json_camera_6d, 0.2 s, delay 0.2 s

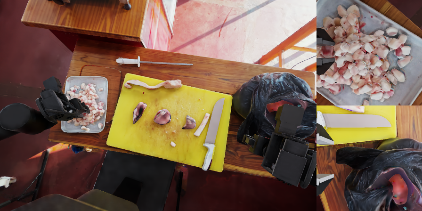R 345 128 535, 25 4 97, 92 29 -25, 53. L -342 33 697, 0 18 98, 84 -54 10, 23. Camera 734, 0 -19 -98
{"right": {"position": [0.345, 0.128, 0.535], "rotation": [0.294, -0.955, -0.037, 0.922, 0.293, -0.252], "gripper": 0.053}, "left": {"position": [-0.342, 0.033, 0.697], "rotation": [-0.546, -0.823, 0.156, 0.838, -0.538, 0.097], "gripper": 0.023}}

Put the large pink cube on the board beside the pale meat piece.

{"right": {"position": [0.345, 0.128, 0.535], "rotation": [0.294, -0.955, -0.036, 0.923, 0.293, -0.251], "gripper": 0.054}, "left": {"position": [-0.343, 0.033, 0.697], "rotation": [-0.546, -0.824, 0.152, 0.838, -0.537, 0.098], "gripper": 0.017}}
